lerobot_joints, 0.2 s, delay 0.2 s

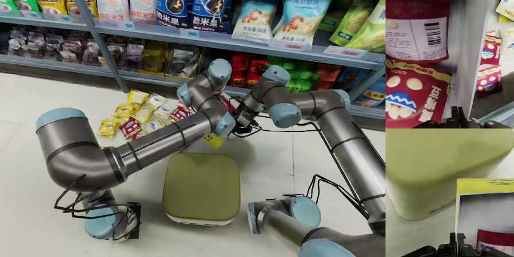R joints 93 -106 112 -87 -67 35, 319 -128 272, -17 39 -91, 57 79 23, 3. L joints 31 -73 84 -109 -73 -21, 512 -62 250, 33 4 -94, 57 79 23, 3. Camera -39 23 1003, 46 0 -89, -4 -100 -2
{"right_j1.pos": 93.2, "right_j2.pos": -105.6, "right_j3.pos": 111.9, "right_j4.pos": -87.1, "right_j5.pos": -66.9, "right_j6.pos": 34.9, "right_grip.pos": 4, "left_j1.pos": 30.7, "left_j2.pos": -72.6, "left_j3.pos": 84.0, "left_j4.pos": -109.4, "left_j5.pos": -72.5, "left_j6.pos": -20.5, "left_grip.pos": 4}

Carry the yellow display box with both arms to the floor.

{"right_j1.pos": 88.0, "right_j2.pos": -108.5, "right_j3.pos": 111.9, "right_j4.pos": -82.3, "right_j5.pos": -67.8, "right_j6.pos": 29.4, "right_grip.pos": 4, "left_j1.pos": 28.6, "left_j2.pos": -70.0, "left_j3.pos": 79.1, "left_j4.pos": -106.4, "left_j5.pos": -72.3, "left_j6.pos": -22.7, "left_grip.pos": 2}
